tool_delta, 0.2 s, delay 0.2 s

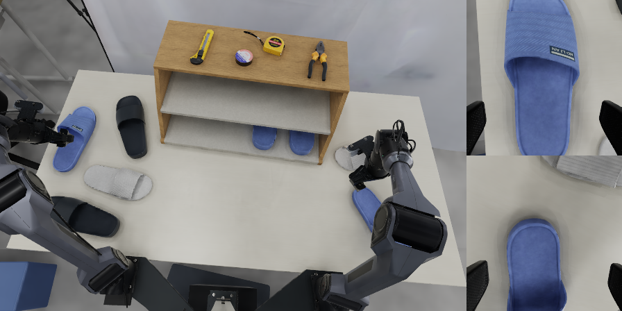R 451 786 285, 26 96 -10, 89 -20 41, 99. L -550 782 423, 6 91 40, 99 1 -16, 98. Camera 893, 3 91 42, 100 -3 0

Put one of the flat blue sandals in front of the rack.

R493490549512490495501 L500500500500500500501
